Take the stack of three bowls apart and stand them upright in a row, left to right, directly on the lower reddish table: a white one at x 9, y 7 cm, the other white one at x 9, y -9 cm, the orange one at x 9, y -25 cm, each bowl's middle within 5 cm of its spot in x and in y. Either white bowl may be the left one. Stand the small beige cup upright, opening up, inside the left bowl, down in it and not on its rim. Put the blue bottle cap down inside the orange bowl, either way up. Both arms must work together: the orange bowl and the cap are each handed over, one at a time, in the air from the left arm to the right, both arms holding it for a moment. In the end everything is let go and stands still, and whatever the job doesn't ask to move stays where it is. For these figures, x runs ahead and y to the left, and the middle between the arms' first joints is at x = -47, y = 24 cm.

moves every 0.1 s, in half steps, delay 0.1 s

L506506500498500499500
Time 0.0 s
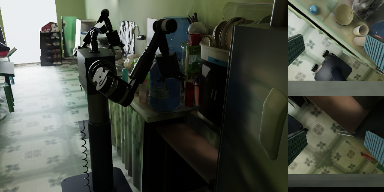C520 R543612581528595511587480454086 L446610808530595511586479453086

R501496498 L525520497494504498500
R501496498 L547544496486506496500
L562566496479506493500
L570584499475504492500
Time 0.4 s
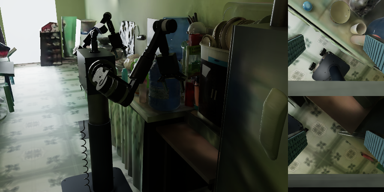C520 R543612581527596511587480454086 L452617808532595504584474452085

L571598506474500489500
L566612513474496489500
L553618522477492488500
L540622534480486490500
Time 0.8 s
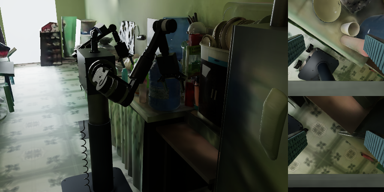C520 R543612581528595511587480454086 L467638810539591487582459459085

L523622544486482492500
L507614551492480494500
L491602553495480496500
L483586551499484497500
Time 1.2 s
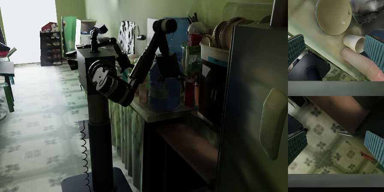C520 R543612581528595511587480454086 L470665821547587485583451475085

L480564542500486500500
L488536523500492500500
L499512508
hold
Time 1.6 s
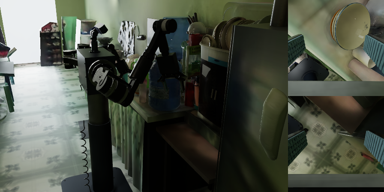C520 R543612581528595511587480454086 L467674826548587488585451481085

L504498500
L504498500
L505498498
L505498498
L504498500
L504498500
L505496498
L505496498
L504498500
L504498500
L503498499
L505498498
L512506498501500498483
L517516496501500498483
L519522495501500498471
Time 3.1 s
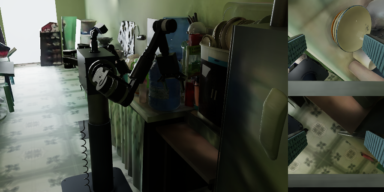C520 R543612581528595511587480454086 L467676827548587489585451481074

L519522495501502498488
L519522495499502497478
L519522495498500499485
L519522495500500500475
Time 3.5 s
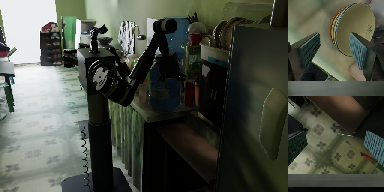C520 R543612581528595511587480454086 L470681826549586488584450481040

L519520495501502498488
L512512497501502498491
L508506497
L507502499500500500481
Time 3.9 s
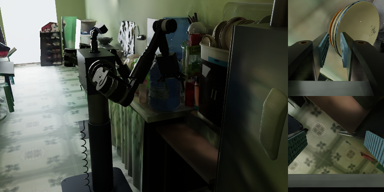C520 R543612581528595511587480454086 L472684826549586488584450481019

L507500499498500499480
L505498498501500498488
L505496498
L504498500
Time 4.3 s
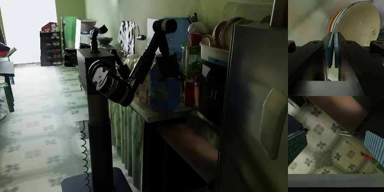C520 R543612581528595511587480454086 L473685826549586488584449481003

L504498500
L503486497
L504474495
L505480498
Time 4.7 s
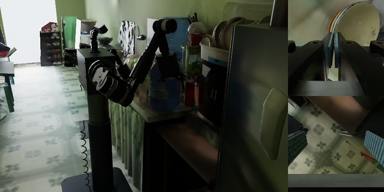C520 R543612581528595511587480454086 L473683826549586488584450481003

L504480495
L502474490
L503478493
L502478494
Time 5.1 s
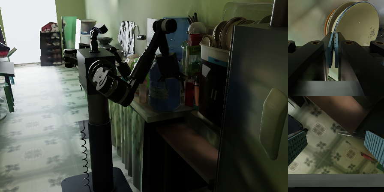C520 R543612581528595511587480454086 L472679824549586488584449481003

L501474492
L503480493
L503480493
L502474490
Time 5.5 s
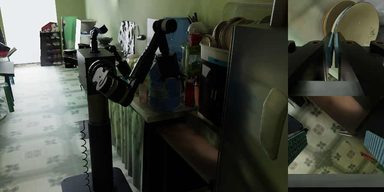C520 R543612581528595511587480454086 L472675823549586488584449481003

L503480493
L503480493
L501474492
L502480494
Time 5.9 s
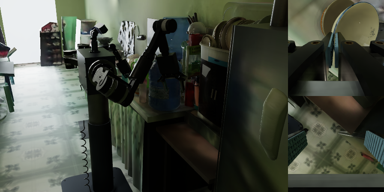C520 R543612581528595511587480454086 L471671822549586488584450481003

L503490497
L505496498
L504496500
L504498500
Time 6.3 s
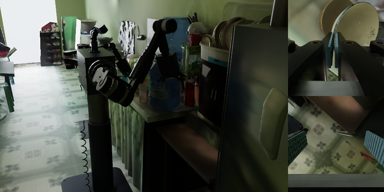C520 R543612581528595511587480454086 L471670821549586488584449481003

L504498500
L505496498
L505496498
L505498498
L504498500
L504498500
L505496498
L503496497
L503498499
L504498500
L499496487497506501498
L481492453496518505498
L458488413494530510498
L438482385489540515498
L420474375489548517498
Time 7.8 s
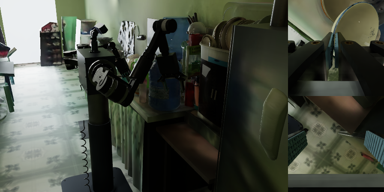C520 R543612581528595511587480454086 L464669808541588477583454470003

L410470380489550515498
L411468397490548513498
L424472423492538510498
L454482455496524505498
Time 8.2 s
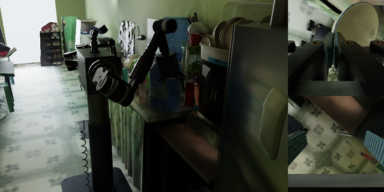C520 R543612581528595511587480454086 L445663785520589459574459446003

L485492483499510502498
L500496496
hold
hold
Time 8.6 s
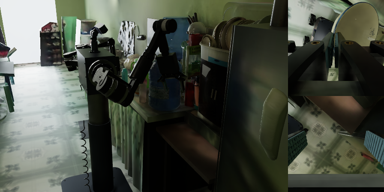C520 R543612581528595511587480454086 L441662781515589457570460441003

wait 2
L508500497
L523502492503504499498
L545506482506508496498
L565508469507510494498
L579510451508514492498
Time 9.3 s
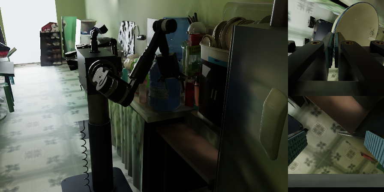C520 R543612581528595511587480454086 L448662779515590459567460438003

L587510432508518492498
L591510412508520490498
L590510395506522490498
L582510378503522488498
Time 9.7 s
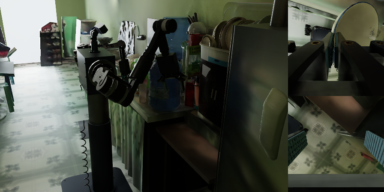C520 R543612581528595511587480454086 L466664764516591462557460428003

L568508368498522488498
L552508366498522490498
L536506372497520492498
L524504386497516492498
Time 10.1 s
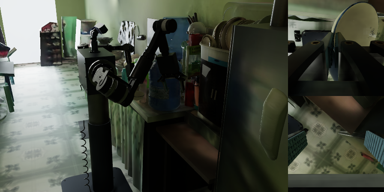C520 R543612581528595511587480454086 L479666737517589459542455421003

L513502412496512494498
L505500446497508497498
L502500479
hold
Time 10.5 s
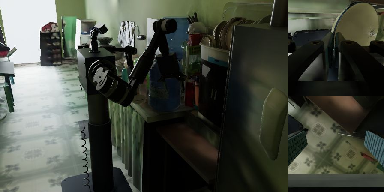C520 R543612581528595511587480454086 L482666722517588455535452419003

hold
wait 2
R503502508
R512506533502502501500
R523514570505504504500
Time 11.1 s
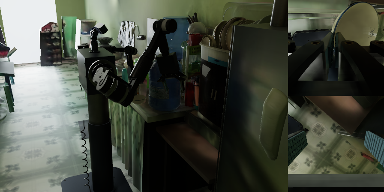C520 R544612582528595511586480453086 L482666722517588455535452419003

R527526607506504507500
R521540641508504512500
R507558670513506516500
R488578694515506521500
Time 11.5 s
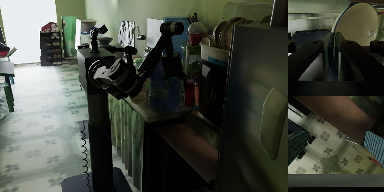C520 R548618607522596516584489448086 L482666722517588455535452419003

R460594709516508529500
R427606715518510536500
R398608711517510542500
R373604698516512546500
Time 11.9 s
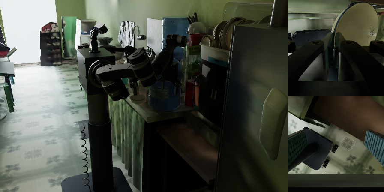C520 R538638650503596528579515440086 L482666722517588455535452419003

R358592677513514547500
R357574648512514544500
R370554619508512538500
R398538583505508530500
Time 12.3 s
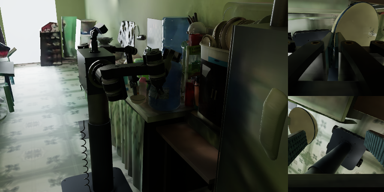C520 R511655685476589538562544435086 L482666722517588455535452419003

R439520548501504518500
R475508518500502506500
R494502504
hold
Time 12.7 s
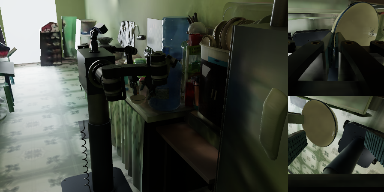C520 R500658694468586540554552433086 L482666722517588455535452419003

hold
hold
R498510506500500500483
R494520510503500499483
R490526513503500499471
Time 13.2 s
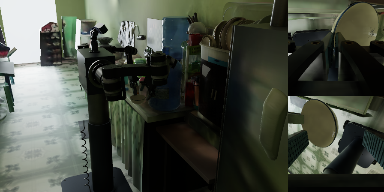C520 R499660694468586541554552434074 L482666722517588455535452419003

R493526512501500498488
R497514507500500500493
R495514507500498500485
R494522510501500498486
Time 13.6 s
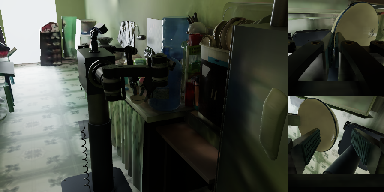C520 R498664696469585541554552434049 L482666722517588455535452419003

R494516508501500498490
R495514507501500498488
R494518508500500500488
R495516507500498500490
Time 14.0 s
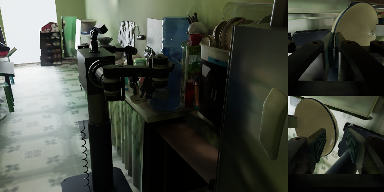C520 R497667698470586542555552434026 L482666722517588455535452419003

R498508504500498500481
R499502502500500500481
R500500500500500500488
hold
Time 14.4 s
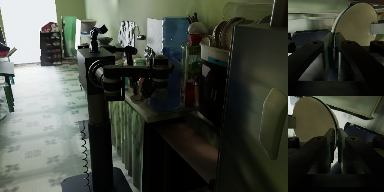C520 R497669699469585542555552435004 L482666722517588455535452420003

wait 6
L500500500500500500514
L500500500500500500514
L500500500500500500512
hold
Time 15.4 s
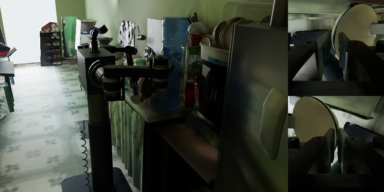C520 R497669699469586541555552435004 L482666722517588455535452420013

hold
hold
hold
R500492500 L498490506500500500540
R500486500 L495478511500500500540
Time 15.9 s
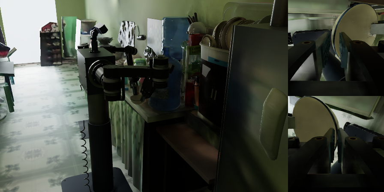C520 R497669699469586541555552435004 L482666722517588455535452419019

R500488500 L497482507500500500540
R500488500 L497484507500500500540
R500486500 L495478511500500500528
R500488500 L496482509500500500517
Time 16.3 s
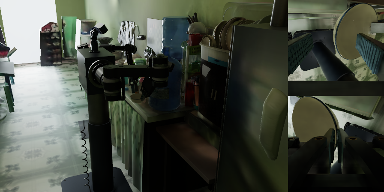C520 R497666699469586542555552435004 L481662724517588455535452419073

R500488500 L496482509
R500486500 L495478511
R499488502 L498484510
R500496500 L500494504
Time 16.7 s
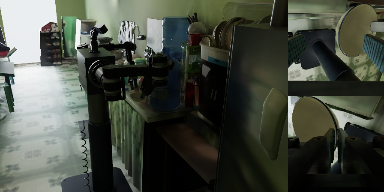C520 R497664699469586542555552435004 L481658726517588455535452419084

hold
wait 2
R520504500502506501496
R577516491506520507496
R651540470509536510496
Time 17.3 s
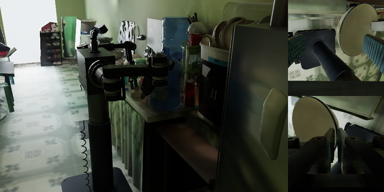C520 R503665699470584545551554433004 L481658726517588455535452419084

R715574432508552512496
R752608376504562510496
R756634315500566506496
R644584374497540503496
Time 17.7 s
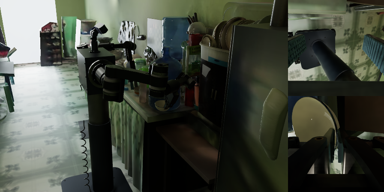C520 R545681680484581557522559422004 L481658726517588455535452419084

R621588351493538501496
R639610294489544500496
R630612268486544498496
R570566349490528498496
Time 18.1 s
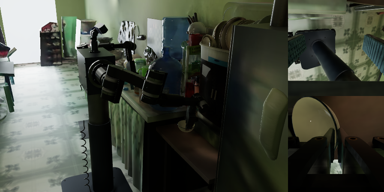C520 R575702643501584554496554416004 L481658726517588455535452419084

R523526440496512500496
R503506488
R500500500
hold
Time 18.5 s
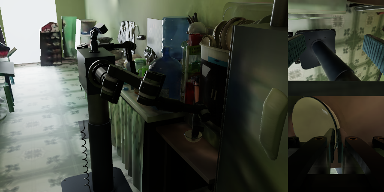C520 R581708630506586551489551415004 L481658726517588455535452419084

hold
R500510500
R500522500499500502496
R500522500
R499516502
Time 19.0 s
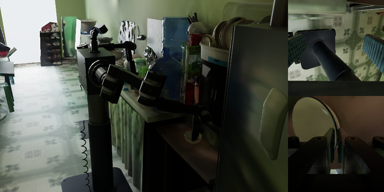C520 R581711630505586551489551415004 L481658726517588455535452419084

R500512500
R500510500
R500504500498500499514
R500500500498500499514
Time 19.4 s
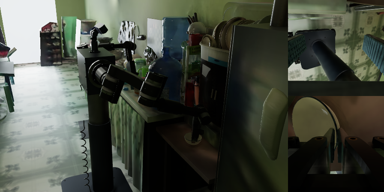C520 R581713630505586551489551415004 L481658726517588455535452419084

R501500498500500500513
R500500500500500500505
hold
hold
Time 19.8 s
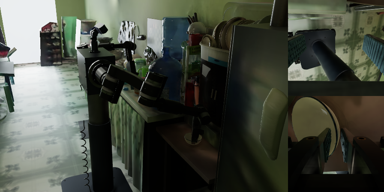C520 R581713629505586550489550414016 L481657726517588455535452419084

hold
R500492496
R500482489
R499476487500500500523
R499476487500500500523
R499476487500500500540
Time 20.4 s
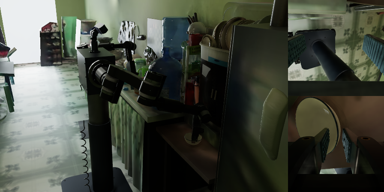C520 R580710628505586550489550414028 L481657726517588455535452419084

R501476487500500500527
R501474487500500500540
R500474489500500500527
R500486494500500500518
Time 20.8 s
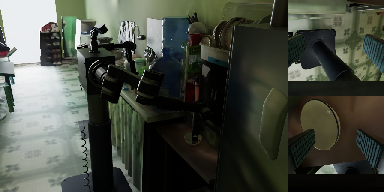C520 R580704626505586550490550414072 L481657726517588455535452419084

R501496498500500500505
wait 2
L500500500
L497504503501494503500
L494508508501488507500
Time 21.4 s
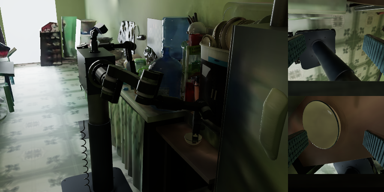C520 R580703625505586550490550414083 L481658726517588455536452420084

L492510514502484512500
L488512519503480514500
L486516522504476517500
L485518524503470519500
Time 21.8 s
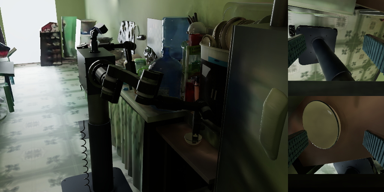C520 R580703625505586550490550414083 L478660729515590459551457425084

L484520528505466519500
L482520532507464520500
L479520535508460523500
L478522536508458523500
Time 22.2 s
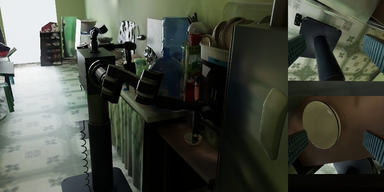C520 R580703625505586550490550414083 L475664736511593466575470441084

L479522539509456521500
L478520541511454520500
L477518540511452520500
L477516540511452520500
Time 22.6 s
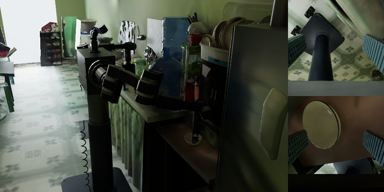C520 R580703625505586550490550414083 L470668744506597475594487470084

L478516543512452518500
L478514541511454515500
L479512539512454514500
L479510539514456513500
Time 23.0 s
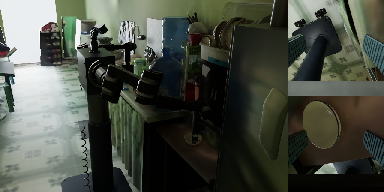C520 R580703625505586550490550414083 L465671752500599485600501505084

L480510537512458512500
L482508533511462509500
L483506530512464507500
L485504526510468506500
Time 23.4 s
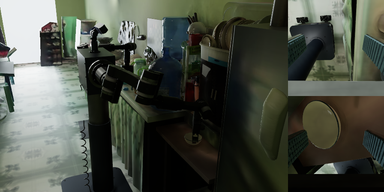C520 R580703625505586550490550414083 L461673760496600493593506536084

L486504522508474506500
L490504518507480503500
L495502513506486502500
L497500507504492502500
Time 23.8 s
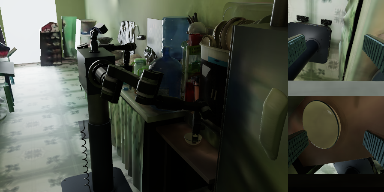C520 R580703625505586550490550414083 L459673764493600498585507553084

hold
hold
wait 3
L505504509503496499500
L518514534511484494500
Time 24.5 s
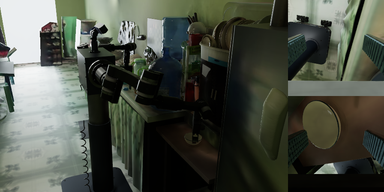C520 R580703625505586550490550414083 L459674765493600500583506555084

L535524567524470489500
L548526592534460482500
L558522605537454474500
L564514611537454470500
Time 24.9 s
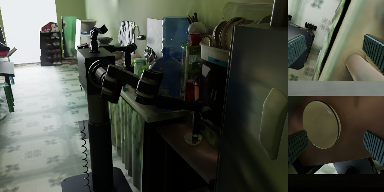C520 R580703625505586550490550414083 L467678781501598518566485574084

L562502606535458467500
L554494592531464467500
L542490570522472474500
L526492541513484484500
